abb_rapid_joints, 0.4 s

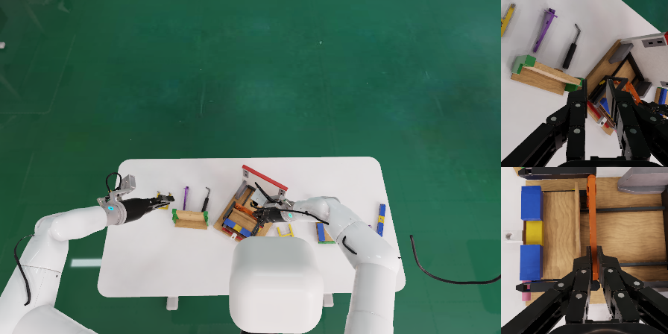R joints -75 72 85 47 -71 -46 47, 555 -13 112, 26 47 -85, 87 -49 0, 6. L joints 73 -24 -105 -70 -109 -59 67, 538 298 257, 50 -42 -76, 27 -76 60, 20. Camera 75 8 1393, 47 1 -88, 4 -100 1
T_ROB_R: MoveAbsJ [-75.4,72.3,85.2,46.8,-71.1,-46.3,47.1], vmax, fine, tool0;
T_ROB_R: g_MoveTo 5.8;
T_ROB_L: MoveAbsJ [73.0,-24.4,-105.5,-70.1,-109.0,-59.4,66.7], vmax, fine, tool0;
T_ROB_L: g_MoveTo 20.4;

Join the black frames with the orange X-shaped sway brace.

T_ROB_R: MoveAbsJ [-76.4,72.8,85.5,45.4,-70.9,-46.0,45.7], vmax, fine, tool0;
T_ROB_R: g_MoveTo 0.0;
T_ROB_L: g_MoveTo 21.1;
